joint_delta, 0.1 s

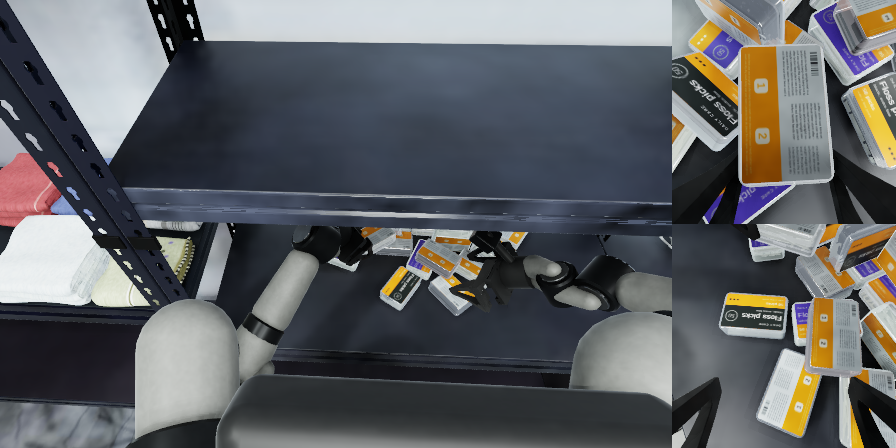R joints -50 75 -78 -108 45 -1 -22, 396 -183 113, 37 63 -68, 87 -50 1, 90. L joints -1 15 -25 -123 -41 65 -67, 482 21 80, 31 -50 -81, -83 -55 2, 58. Camera -33 41 783, 63 4 -78, 5 -100 -1

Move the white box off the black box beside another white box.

R502499502501501496500500 L509530566439495571495459
